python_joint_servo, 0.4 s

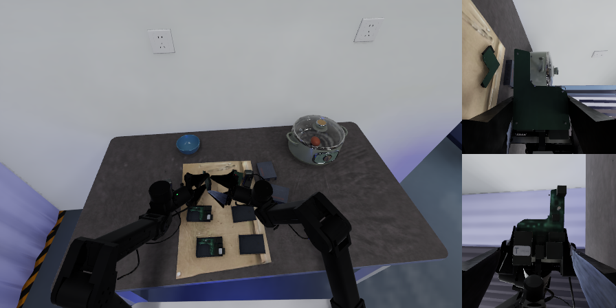R joints 33 123 65 71 -39 100, 403 77 176, 31 94 16, -4 18 -98, 85. L joints -13 93 46 38 33 -78, 425 100 175, 66 -74 -16, 5 -17 98, 61. Camera -43 28 837, 67 -3 -74, -6 -100 -1
right.servo_j([0.574, 2.145, 1.130, 1.243, -0.684, 1.753])
right.gripper.move(0.085)
left.servo_j([-0.229, 1.618, 0.805, 0.671, 0.575, -1.359])
left.gripper.move(0.061)

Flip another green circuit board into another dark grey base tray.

right.servo_j([0.578, 2.150, 1.146, 1.216, -0.674, 1.746])
right.gripper.move(0.030)
left.servo_j([-0.230, 1.611, 0.804, 0.679, 0.575, -1.354])
left.gripper.move(0.020)
